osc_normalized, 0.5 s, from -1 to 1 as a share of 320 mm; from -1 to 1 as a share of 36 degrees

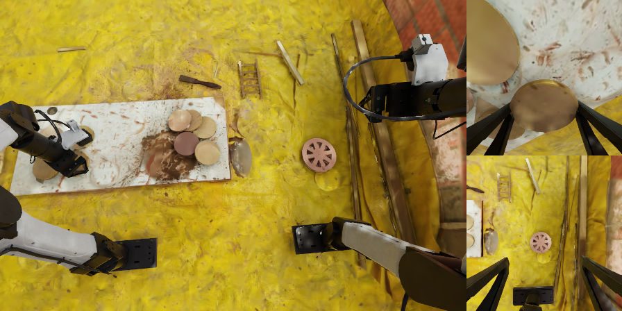R 275 -360 314, 46 -2 -89, 0 -100 2, 98. L 286 462 30, -4 0 -100, -63 -77 3, 84. Camera 59 -8 719, 30 -5 -95, -8 -100 2

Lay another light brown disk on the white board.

[0.000, 0.000, 0.000, 0.000, 0.000, 0.000, -1.00, 0.000, -0.001, 0.003, 0.007, -0.009, -0.005, -0.48]
